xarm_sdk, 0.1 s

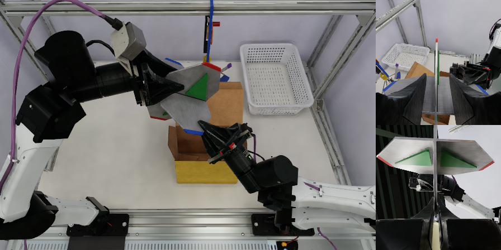R 135 -27 450, 69 60 41, -11 65 -75, 3. L 191 28 543, 30 -96 -1, -96 -29 -2, 35. Camera -167 1 954, 51 1 -86, 0 -100 -1
right.set_servo_cartesian([135.3, -26.7, 449.9, -61.6, 30.9, -33.5])
right.set_gripper_position(30)
left.set_servo_cartesian([191.1, 28.2, 543.4, -124.1, -88.6, -128.8])
left.set_gripper_position(357)

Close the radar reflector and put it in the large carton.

right.set_gripper_position(0)
left.set_servo_cartesian([194.8, 25.6, 546.0, -95.8, -87.2, -157.1])
left.set_gripper_position(365)
